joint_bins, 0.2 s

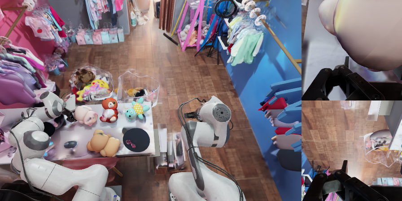R joints -4 -64 -8 -160 -4 126 -10, 345 -311 412, 48 0 -88, -1 100 0, 88. L joints -111 -58 132 -93 34 129 -89, 605 532 30, 6 -24 -97, -98 -18 -2, 72. Camera -136 -31 1270, 57 -3 -82, -6 -100 0

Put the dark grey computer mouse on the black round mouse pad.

128 128 128 128 128 128 128 255 128 128 128 128 128 128 128 210
